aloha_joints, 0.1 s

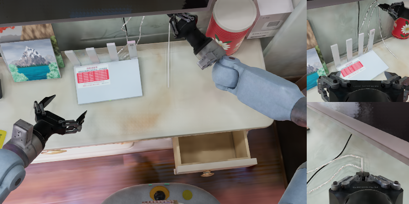R joints 10 51 -76 75 29 30 35, 695 -42 591, 76 63 17, 40 -65 64, 3. L joints 134 -15 -85 -136 -74 25 -5, 401 237 558, 68 -39 -62, -50 -87 0, 103. Camera 122 14 1558, 26 -1 -97, -5 -100 0
[2.341, -0.268, -1.490, -2.373, -1.290, 0.436, -0.085, 1.00, 0.174, 0.899, -1.324, 1.312, 0.500, 0.517, 0.610, 0.03]

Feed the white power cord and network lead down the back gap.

[2.341, -0.268, -1.490, -2.373, -1.290, 0.436, -0.085, 1.00, 0.172, 0.900, -1.324, 1.311, 0.498, 0.517, 0.611, 0.00]
